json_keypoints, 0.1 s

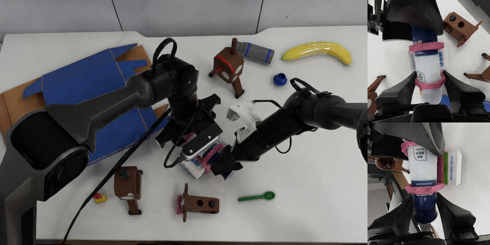R 215 -65 89, -28 67 -69, 50 -52 -70, 49. L 280 -1 92, -15 -12 -98, -64 77 0, 60. Camera -11 -21 851, 40 5 -92, 1 -100 -5
{"right": {"points": [248.5, -145.2, 171.5, 198.1, -47.2, 112.8, 232.4, -82.8, 64.6]}, "left": {"points": [298.3, 13.0, 210.0, 254.8, 29.6, 92.3, 305.7, -32.2, 92.1]}}

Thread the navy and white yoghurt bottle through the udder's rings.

{"right": {"points": [256.2, -143.4, 170.7, 221.5, -56.9, 93.9, 235.1, -71.7, 75.8]}, "left": {"points": [298.2, 13.0, 210.0, 267.6, 14.0, 92.3, 292.5, -16.4, 92.1]}}
